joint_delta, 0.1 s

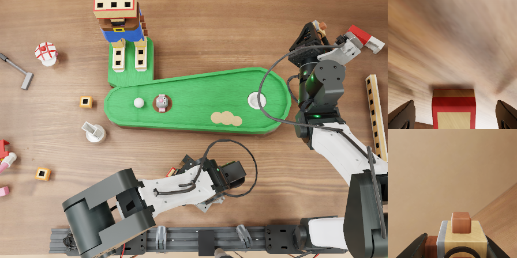R joints 4 90 41 44 13 39, 464 -255 231, 98 -16 -9, -18 -76 -62, 43. L joints -65 103 53 -55 -26 59, 162 79 19, 30 40 -87, -80 60 0, 68. Camera 32 22 907, 28 1 -96, -1 -100 -1

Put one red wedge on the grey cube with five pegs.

R486488514513513537487 L500500500499500500460
